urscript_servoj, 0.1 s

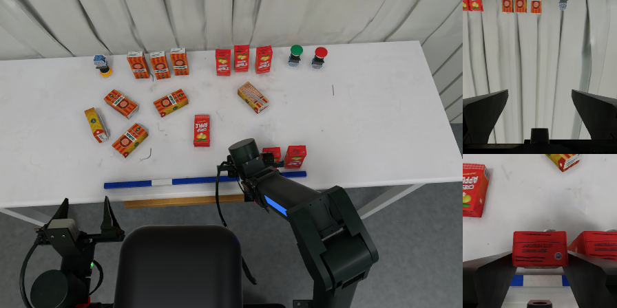R joints 26 111 53 2 14 -162, 409 -101 83, 60 2 -80, 4 -100 0, 46. L joints 2 0 0 -1 0 -1, 244 256 253, 100 2 -2, -2 100 -4, 84. Camera 61 -48 927, 39 -1 -92, -2 -100 0
servoj([0.4584, 1.9376, 0.9319, 0.0407, 0.2389, -2.8198]) # right
rq_move(115) # right
servoj([0.0429, 0.0086, -0.0041, -0.0140, 0.0084, -0.0198]) # left
rq_move(0) # left

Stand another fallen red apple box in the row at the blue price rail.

servoj([0.4668, 1.9525, 0.9306, 0.0555, 0.2448, -2.8181]) # right
rq_move(169) # right
